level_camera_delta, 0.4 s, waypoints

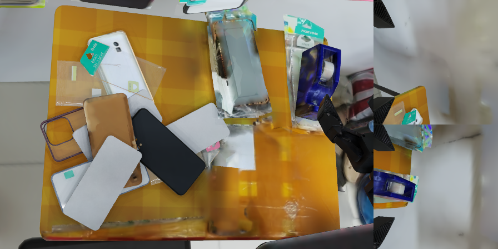R 522 769 247, -10 45 89, 99 3 10, 98. L -154 738 212, 17 59 79, 98 -2 -19, 103. Camera 903, 26 94 21, 96 -27 0

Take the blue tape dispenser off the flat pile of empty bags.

R490531507473530498493 L500500500
